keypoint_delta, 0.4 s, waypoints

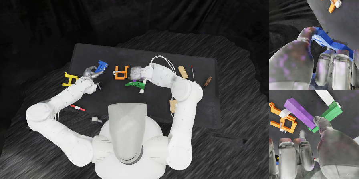R 3 1161 451, 2 96 26, 96 5 -27, 39, tips -48 -72 200, -45 -120 200, -24 -78 98, -3 -82 92, 18 -87 80. L -269 1137 497, 62 65 44, -77 39 51, 51, tips -50 64 199, -50 126 200, -25 75 101, -5 78 96, 15 80 86. Camera 1288, -1 96 30, 100 1 0

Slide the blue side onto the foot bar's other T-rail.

R584434495465493493468511479t500500500i500501500r500500500 L554452465597438440513466478l500500500
